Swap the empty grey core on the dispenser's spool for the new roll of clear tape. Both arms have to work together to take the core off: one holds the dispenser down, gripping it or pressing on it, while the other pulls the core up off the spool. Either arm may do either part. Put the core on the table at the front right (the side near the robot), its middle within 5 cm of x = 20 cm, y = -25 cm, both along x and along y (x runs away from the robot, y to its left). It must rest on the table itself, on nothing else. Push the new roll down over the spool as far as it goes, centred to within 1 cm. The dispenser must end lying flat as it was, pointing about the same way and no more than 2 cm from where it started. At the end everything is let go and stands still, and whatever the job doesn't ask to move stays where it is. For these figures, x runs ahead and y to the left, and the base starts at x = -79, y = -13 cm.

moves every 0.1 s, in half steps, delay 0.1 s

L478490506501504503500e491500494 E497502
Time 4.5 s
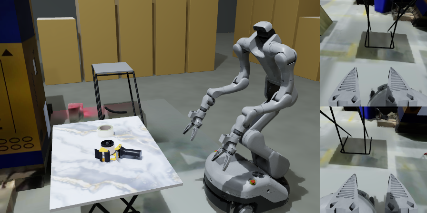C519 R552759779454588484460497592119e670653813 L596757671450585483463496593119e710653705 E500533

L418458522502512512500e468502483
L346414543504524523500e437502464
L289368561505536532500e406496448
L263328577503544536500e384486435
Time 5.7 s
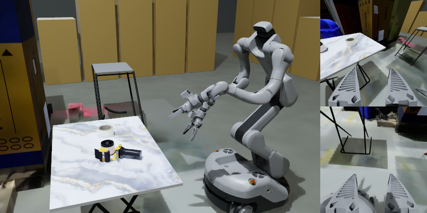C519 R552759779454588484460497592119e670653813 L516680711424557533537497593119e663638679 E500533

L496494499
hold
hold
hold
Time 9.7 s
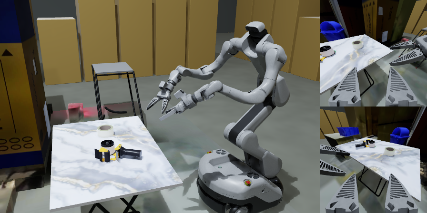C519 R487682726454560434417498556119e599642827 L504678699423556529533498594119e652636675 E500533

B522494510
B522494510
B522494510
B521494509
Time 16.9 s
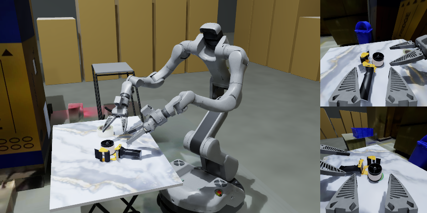C519 R429682637480560423403498524119e499642770 L454678616417556500499498600119e601636645 E500533

B522496509
B522496509
B517497507
B512498504
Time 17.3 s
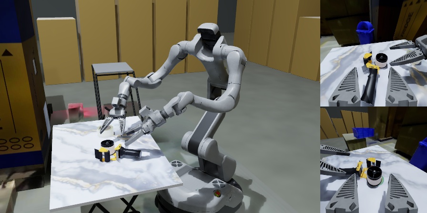C519 R427682631481560422402498522119e494642766 L452678612417556499497498600119e599636643 E500533

B508499502
hold
hold
hold
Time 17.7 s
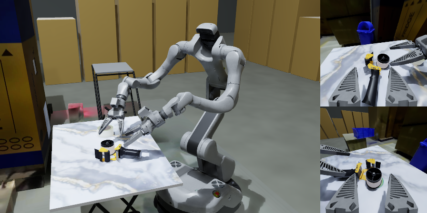C519 R425682629482560422402498521119e492642764 L451678610417556498496498600119e597636642 E500533

hold
hold
R497510494501500499490 L490506501500500500460
R496520490501500499490 L479512501500500500460
R495522486500498500495 L473514501499498501460
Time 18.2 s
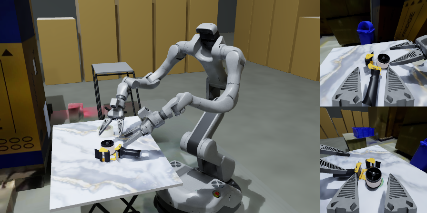C519 R425684629482561423402498521111e492642763 L450679610418557498496497600089e596636642 E500533

R493522487 L472512499497498500460
R495522486 L472514502499500499460
R498522486 L470510501500500500460
R500514489 L479506498499500501472
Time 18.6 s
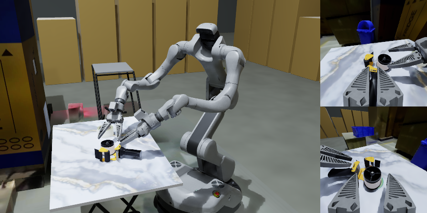C519 R423689627482560423402497521108e492642761 L445682610418557497496498600020e592635642 E500533

R502514490 L487506501499500501489
R503518489 L494508500
R503520489 L496508501
R503516489 L497508500
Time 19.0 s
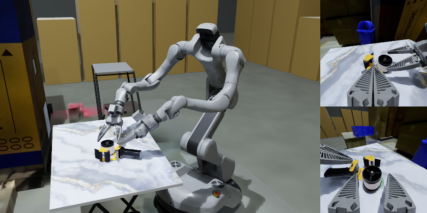C519 R423692625482560423402497521108e492642759 L443683609417556497496498600000e590634643 E500533

R502514490 L497508500
R505514490 L497508500
R503512492 L496506501
R504512493 L497504500
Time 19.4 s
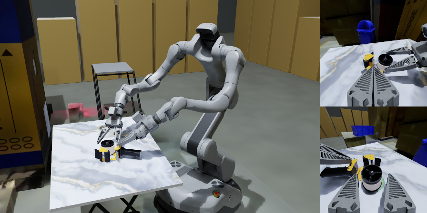C519 R422695623482560422402498521108e493642758 L442685609417556497496498600000e590634643 E500533

R504510493 L497504500
R504510493 L497504500
R504508493 L499504501
R504508496 L499502501
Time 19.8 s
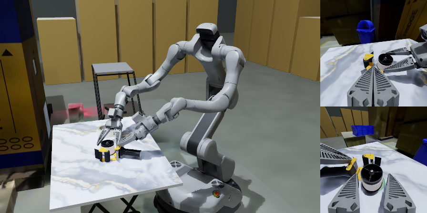C519 R422697622481560422402498521108e493642756 L442685609417556497496498600000e590634643 E500533

R504508496 L499504501
R504508496 L499504501
R506506495 L499506501
R506504495 L499504501
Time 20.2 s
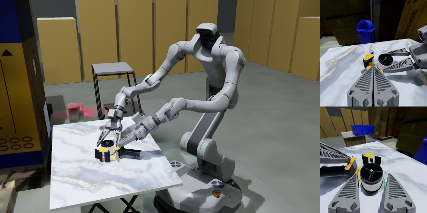C519 R422698622481560422402498521108e493642756 L442686609417556497496499600000e590634643 E500533

R506504495 L499504501
R504506496 L499504501
R504506496 L499504501
R504506496 L499504501
